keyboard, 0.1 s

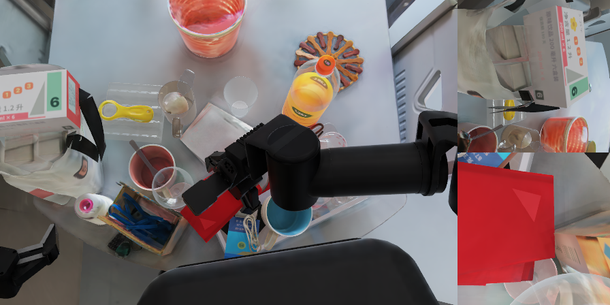R -2 849 122, -20 97 -16, -63 0 77, 102. L -326 641 46, 9 60 80, 99 0 -11, 107. Camera 898, 0 97 23, 100 0 0

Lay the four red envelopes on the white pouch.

R> x17
